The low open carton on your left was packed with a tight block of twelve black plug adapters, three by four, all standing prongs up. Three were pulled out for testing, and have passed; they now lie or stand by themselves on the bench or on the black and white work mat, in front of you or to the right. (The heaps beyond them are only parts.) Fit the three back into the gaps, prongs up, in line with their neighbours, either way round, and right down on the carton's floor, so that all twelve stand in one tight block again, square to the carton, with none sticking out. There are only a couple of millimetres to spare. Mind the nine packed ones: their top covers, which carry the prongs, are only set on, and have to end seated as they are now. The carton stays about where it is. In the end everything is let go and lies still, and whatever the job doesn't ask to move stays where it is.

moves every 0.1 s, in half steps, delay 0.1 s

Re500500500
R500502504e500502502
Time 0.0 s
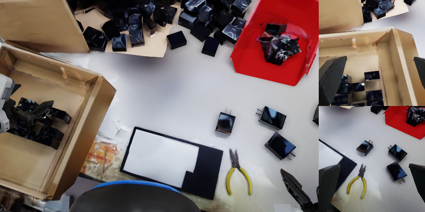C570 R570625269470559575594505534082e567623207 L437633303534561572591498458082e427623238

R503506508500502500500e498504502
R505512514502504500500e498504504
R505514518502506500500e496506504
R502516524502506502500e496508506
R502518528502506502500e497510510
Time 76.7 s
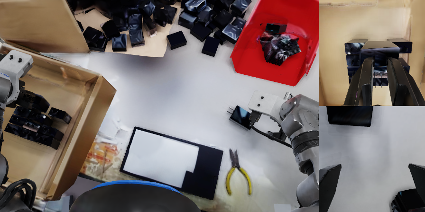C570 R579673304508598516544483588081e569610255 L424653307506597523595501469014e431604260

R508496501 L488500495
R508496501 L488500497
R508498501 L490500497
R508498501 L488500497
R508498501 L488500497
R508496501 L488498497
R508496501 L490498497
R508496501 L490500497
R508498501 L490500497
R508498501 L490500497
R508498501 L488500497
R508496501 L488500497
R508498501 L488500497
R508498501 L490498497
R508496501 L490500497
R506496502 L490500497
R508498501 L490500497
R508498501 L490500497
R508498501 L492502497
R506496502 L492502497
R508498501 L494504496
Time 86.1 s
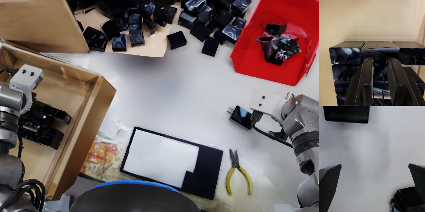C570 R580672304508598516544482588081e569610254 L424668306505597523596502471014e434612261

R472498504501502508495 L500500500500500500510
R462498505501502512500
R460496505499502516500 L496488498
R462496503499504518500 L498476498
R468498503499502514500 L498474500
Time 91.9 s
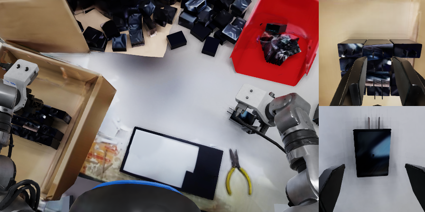C570 R563674306479596518555497583072e566613256 L423661306505597524595502470033e432609260

R492514505 L518472503503510490500
R492514505 L522472504505514488500
R494510504 L520476504505512490500
R494512504 L520478504505514488500
R496514504 L526476504507516485500
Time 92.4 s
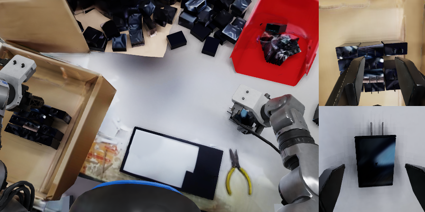C570 R561677307478596518556497583072e564615257 L426656306514596525593496464036e430606258

R494514504 L528474504509518483500
R496510502 L522482504507514487500
R498508502 L522484502507512485500
R496506502 L526482500507514483500
R496506502 L530478502509516481500
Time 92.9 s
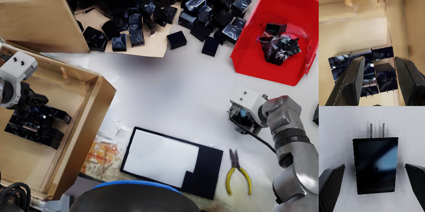C570 R561680307478596518556497583072e562616258 L431652307527592527588488454036e429605257

R496504502 L522482502507512485500
R496502502 L522484500507512485500
L524482500509514483500
L530476500511516481500
L522482502509512485500
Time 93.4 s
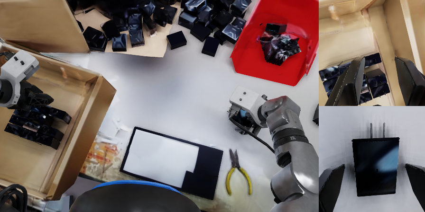C570 R561680308478596518556497583072e562616258 L436648307540587528581481445036e427604255

R498500500502498500460 L522482500509512485500
R500500500502500500460 L524480500509512483500
R498500500500500500460 L530476500511514481500
R500502498498500500460 L522480502509510485500
R502502498498500500460 L522480500509512485500
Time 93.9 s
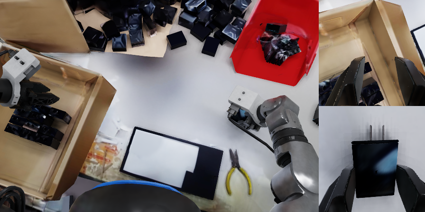C570 R560680308478596519555496583042e562616258 L441645307552581529573476436036e427605253

R500500498500500500460 L524478498511512483500
L528474498511514481500
L522478500509510485500
R502502498 L522478500511510485500
R504502496 L526476498513512483500
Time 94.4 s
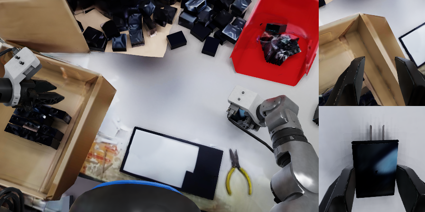C570 R560680308478596519555496584042e562616258 L445641306562573529565473429036e426605252

R502502498 L530472496513514481500
L522476498511512485500
R502498498 L522476498511512485500
R500494498 L524476498513512483500
R500490498 L530472498513512481500
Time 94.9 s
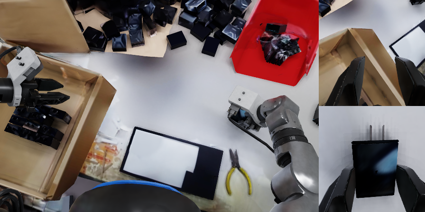C570 R560680308479596519555496584042e562616258 L450638306571564528556472422036e426606251

R500492498 L526476498511510485500
R498482498 L534470495515514481500
R498470498 L544464492518520474500
R490464499498500506490 L542464493518518474500
R480468500497496510490 L534470495514514479500
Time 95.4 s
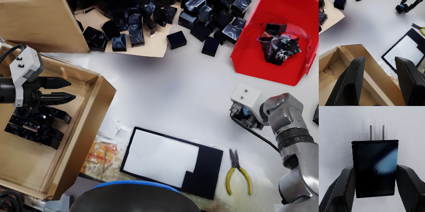C570 R561676308480596519555495584042e565614257 L456633305581552526545473415036e425607250

R474470502497496510490 L528476496511510483500
R476468506499496510490 L526478496511510485500
R476466506499496510490 L526480496511510485500
R480472506501496508490 L522482496509508487500
R478474506501496510490 L520482496507508487500
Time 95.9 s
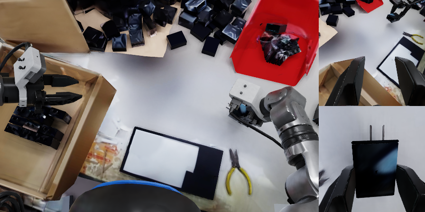C570 R557670308474595516552500586042e566612257 L461629304587543524537476410036e425608250

R474474504501494512490 L520482496507508487500
R470472504501494512490 L522482496507508487500
R468472505501494512490 L522482494509508487500e498498498
R468472505499494512490 L522482494509508487500e498498498
R468470505499492514490 L520484494507508487500
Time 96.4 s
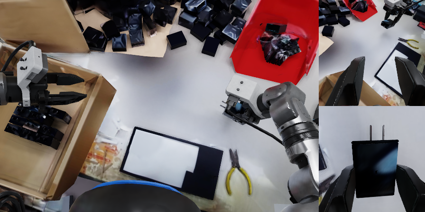C570 R552666308467594513548504588042e567610257 L464626303591537522531478407036e426609250

R472474506501494512490 L516484497507506489500
R472474504503494512490 L516484497507506489500
R470472504503492512490 L520482494509508487500
R466470503503492514490 L520480494509508487500
R466472503501492514490 L522480494509508487500
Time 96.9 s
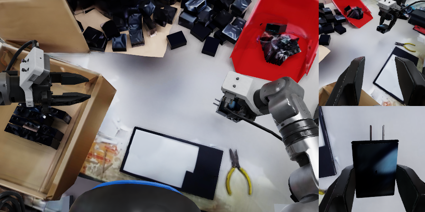C570 R547662308461591511543507590042e567609258 L467624303593532520526481405036e426609250

R466470503501492514490 L522480494509508487500
R466470505503492514490 L522480494509508487500
R468474503503492514490 L518482497509506487500
R468474503503492512490 L516484497507506487500
R466472503503490512490 L516484497507506489500
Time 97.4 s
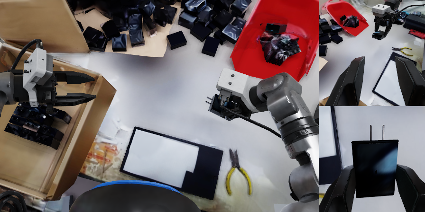C570 R542658308454588509537510592042e566608259 L470622302595526516521485403036e426610250

R464470503505490514490 L518482495507506489500
R464470501503490514490 L520480494507506489500
R462470499505490514490 L520480494509506487500
R464470501505490514490 L518482495507506487500
R466472501503492514490 L516484495507506489500
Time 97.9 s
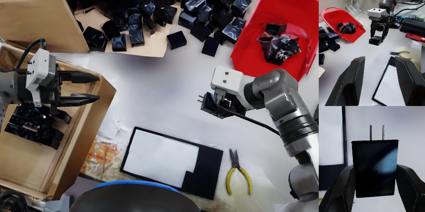C570 R535653308447584507529511595042e566608259 L473619301597520513516489402036e426611250

R470472500503492512490 L514486497505504492500
R464470499505490514490 L512488497505504492500
R464468499505490514490 L512486497505504492500
R464468499505490514490 L512486497505504492500e500496502
R464468499505490512490 L512486497505504492500e500496502
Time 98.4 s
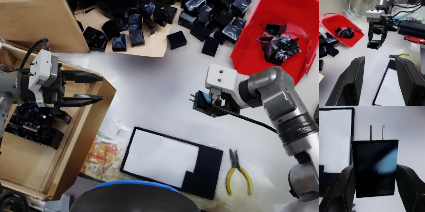C570 R530649307441581505523511597042e566607260 L475618300598517512513491401036e427612250

R462468499505490514490 L512488497503504492500
R464468499503490512490 L508488499505504494500
R466468497503490512490 L510488499505502494500
R466468497505490512490 L510490499504502494500
R465468495505490512490 L512490497504502494500
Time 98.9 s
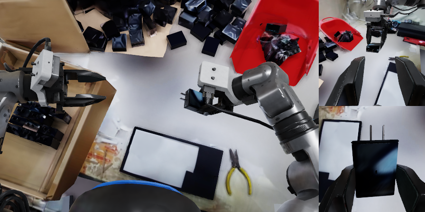C570 R524645306437577502516510598042e565607261 L477617300598515510511493401036e427612251

R464466497505490512490 L512490497503504492500
R464466497505490512490 L512490497503504492500
R464468497505490512490 L512492499501502492500
R465468495505490512490 L512492499502502494500
R474472496503494510490 L510492497502502494500
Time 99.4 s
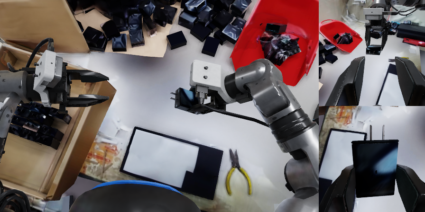C570 R518640305433574500509508599042e564606262 L478617300599514510510494401036e427612251

R474472498503494510490 L510492497502502494500
R470470496503492510490 L510494499502502494500
R465466495505492510490 L512494499502502494500
R465466495505492510490 L512496499
R465466495505492510490 L512496499
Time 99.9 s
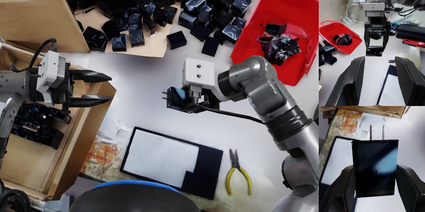C570 R513636304430571498504507600042e563606263 L480617299599513509510495401036e427612251

R466466497505492510490 L512496499
R467466495505492510490 L510496501
R470468496503494510490 L510496501
R472470496503494508490 L510496501
R474472496503496508490 L508498499
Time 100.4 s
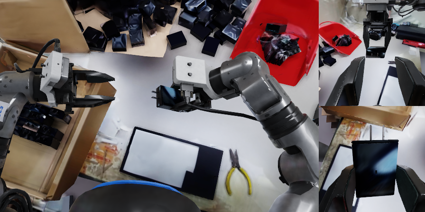C570 R508632303428569496499505600042e562605264 L481617299599512509510495401036e428613252

R476474496503496508490 L508496499
R478474496503496508490e496486506 L508496499
R478474498502496506490e496486506 L508498499
R480478496502496504490 L508498499
R482480495500496506490 L506498500
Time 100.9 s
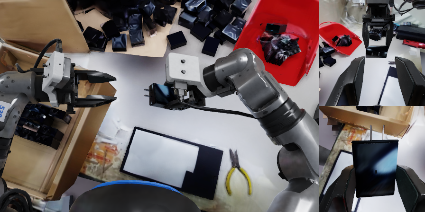C570 R504628303427568495497504600042e561603266 L482617299599512509510495401036e428613252

R484482495500496506490 L506498500
R484482497500496506490 L506498500
R484480499 L506498500
R484482497 L506496500
R488484499 L506496500
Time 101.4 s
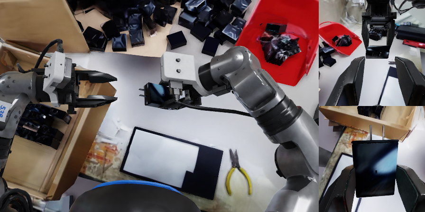C570 R502627302426567494496504600042e560602267 L482617299599512509510495401036e428613252

R488484497 L504498500
R486482497502496506490 L504498500
R486482497502496506490 L504498500
R486480497502498506490 L504498500
R486480499 L504498500
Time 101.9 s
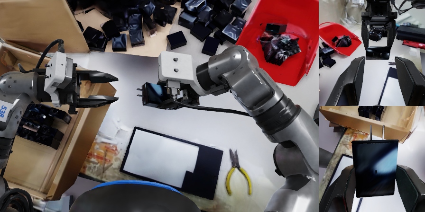C570 R501626302426567494495504600042e559602267 L482617299599512509509495401036e428614252

R484480497
R486480499
R486482497
R486482497
R488484499
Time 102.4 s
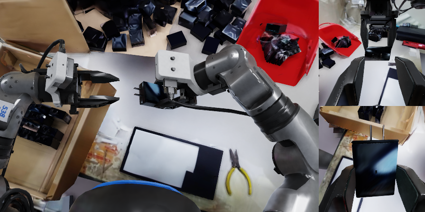C570 R500625302426567494496504600042e558602268 L483617299599511509509495401036e428614252

R490484499
R492486499
R492486499
R492486499
R492486499
R492486499
R492486499
R494488498
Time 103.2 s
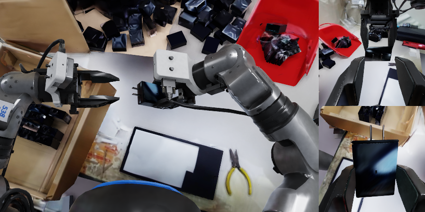C570 R499624302425566494495503600042e558601268 L483617299599511509509495401036e428614252

R496492500
hold
hold
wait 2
L506502502
L512506501
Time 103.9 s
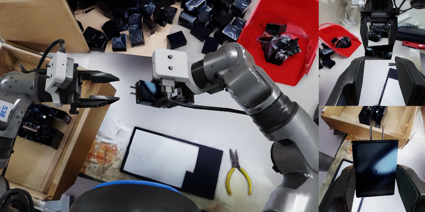C570 R498623302425566494495503600042e558601268 L483617299599511509509495401036e428614252

L518510501
L522512500
L524512500
L524512500
L524512500
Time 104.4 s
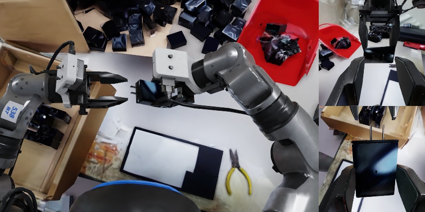C570 R498623302425565495495503600042e558601268 L487618300599510509509495401036e430616253

L522514500
L518512499
L516510499
L510506499
L506504500
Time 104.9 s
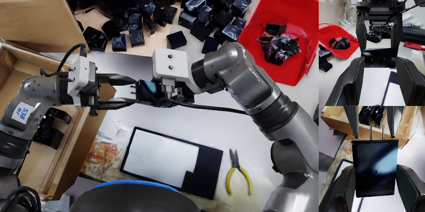C570 R498623302425565495495503600042e558601268 L491621300599510509509495401036e431617254

L502502500498500502464
L502502500498500500464
L502502498498500500479
L502504498498502502487
L502504498498502502487
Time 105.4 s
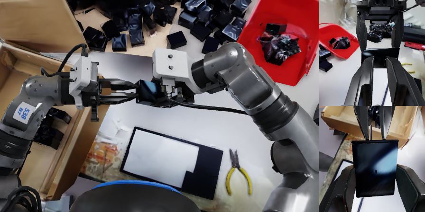C570 R498623302425565494495503600042e558601268 L492621300599511509510495401014e431617254

L500504498498502502487
R500502498500498500525
R500502498500498500525
R500502500500500500520
hold
hold
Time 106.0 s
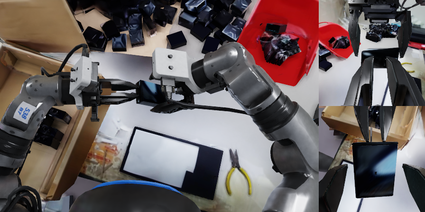C570 R498622302424565494494502600066e558601268 L492621300599511509509495401014e431617254

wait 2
R510494499
R520486500
R526480502
R518484501
R518482503
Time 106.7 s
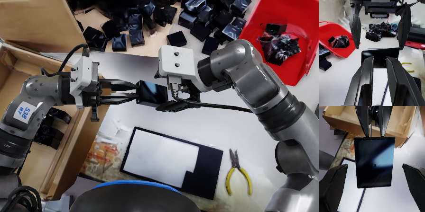C570 R501621302425566494495503600066e559600267 L492621300599512509509494401014e431617254

R520478502 L496498500
R526476504 L494498500
R526476502 L494498500
R524478502 L492496501
R518482501 L482496501498494500490
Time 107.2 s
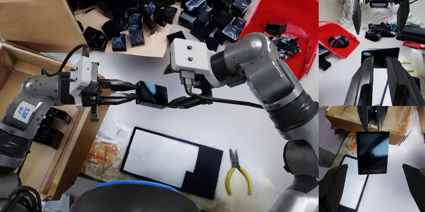C570 R505617303425565494495503600066e561597267 L492621300599512508509494401014e431617254

R514486501 L472498502496492502490
R510490501 L468500501494488502490
R506494502e506482496 L470502500494486502490
R504496502e506484496 L470504500492484505490
L470504502490484505490
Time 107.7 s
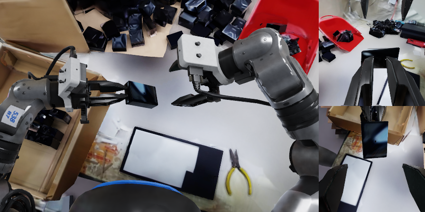C570 R508614303424565494494502600066e562595266 L486622300598515515516491402014e428615251

L472508502489482507490
L472510502489480507490
L472510500489480509490
L470510500489480509490
L470510500489480509490
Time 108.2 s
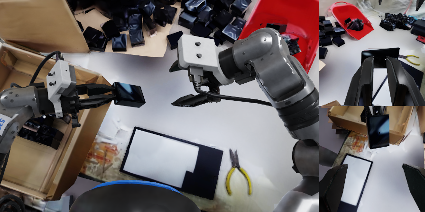C570 R508614302424565494494503600066e563594266 L479625300593524527531485406014e425612246

L470510502487480509490
L472510502487480511490
L470510500487480511490
Re502488498 L470512498487480511490
Re504486498 L470510500487480511490e493486485
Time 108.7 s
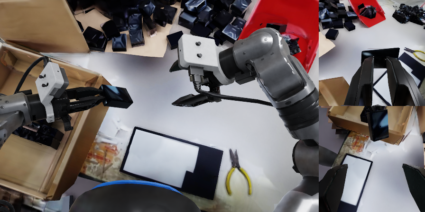C570 R508614303424565494494503600066e563594265 L473628300586535538546479414014e422608242

L470510500487482513490e495486488
R498504498 L468512501485480515490
L466514499485480515490
L468512499485480515490
L468512499487482515490
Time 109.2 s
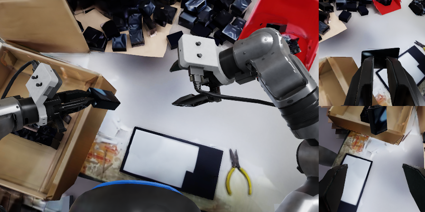C570 R508614303425565494494503600066e563592265 L466631300575548545560476424014e421604239

L468512497487482515490
L466514497485482517490
L466512497485482517490
L466512497485482517490
L464514497485480517490
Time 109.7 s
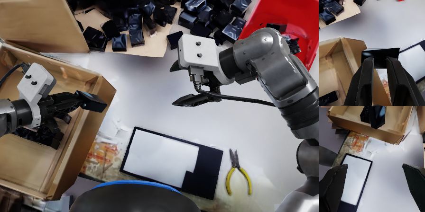C570 R508614303424565494494503600066e563592265 L460633300564560548571478434014e420600238

L464512497487480517490
L463512495487482517490
L463510495487482519490
L461510495487482519490
L461514493485482519490
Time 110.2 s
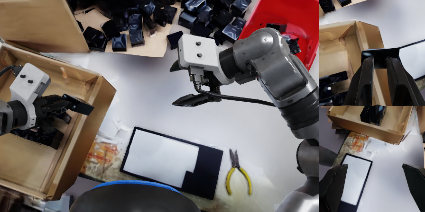C570 R508614303424565494494503600066e563592265 L453635299548573550582483446014e421596238

L459516493485482519490
Re502490498 L459516493485482519490
Re502488498 L457518491485482519490
L459516489487482519490
R502504498 L461518489487482519490
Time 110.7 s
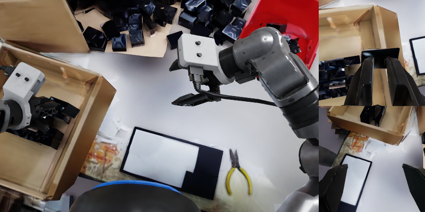C570 R508614303424565494494502600066e563591265 L446637298531582548590491456014e421595240

L463516491487482517490
L463514493487484517490
L475514490489488511490
L475516490491490511490
L475516492493488511490
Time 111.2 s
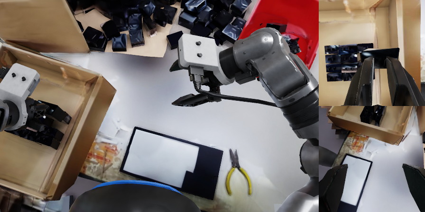C570 R508614303424565494494503600066e564591265 L440638297517588545594500465014e421596242

L475514494493490511490
L482514495495492508490
L482516495495492508490
L486516495496492506490
L492518495496496500490
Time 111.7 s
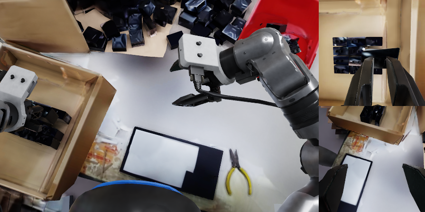C570 R508614303424565494495503600066e564591265 L436641296507590542595507471014e422596243

L494518498
L492516503
L490512505
L492514503
L492514503500498500490e500496496
